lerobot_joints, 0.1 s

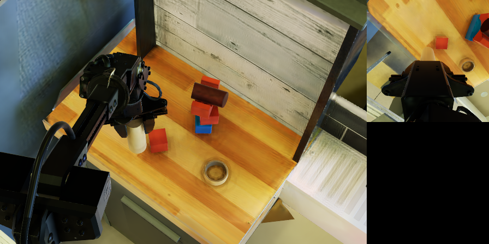R joints 28 14 18 2 57 -24, 281 150 122, 0 0 -100, 77 -63 0, 29. Camera 26 -154 895, 35 29 -89, 64 -77 0
{"j1.pos": 28.1, "j2.pos": 13.5, "j3.pos": 17.9, "j4.pos": 1.6, "j5.pos": 56.6, "j6.pos": -23.5, "grip.pos": 51}

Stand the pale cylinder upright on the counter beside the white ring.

{"j1.pos": 16.9, "j2.pos": 9.4, "j3.pos": 24.3, "j4.pos": 1.8, "j5.pos": 54.6, "j6.pos": -33.3, "grip.pos": 39}
